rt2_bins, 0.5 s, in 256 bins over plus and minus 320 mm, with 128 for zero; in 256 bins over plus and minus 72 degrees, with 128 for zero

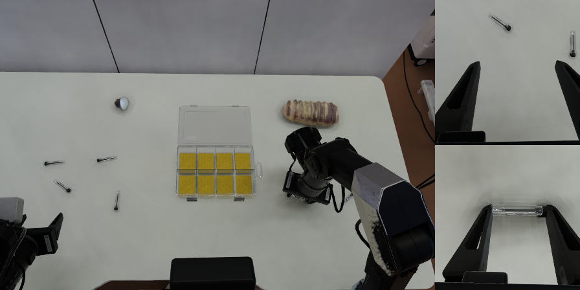R 272 -231 12, 1 0 -100, -32 -95 0, 49. L 187 335 138, 75 3 -66, 5 -100 2, 71. Camera 11 8 850, 43 -4 -90, -1 -100 4

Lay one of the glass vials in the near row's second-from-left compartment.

0 130 141 147 131 127 152 154 132 128 126 137 137 119 71
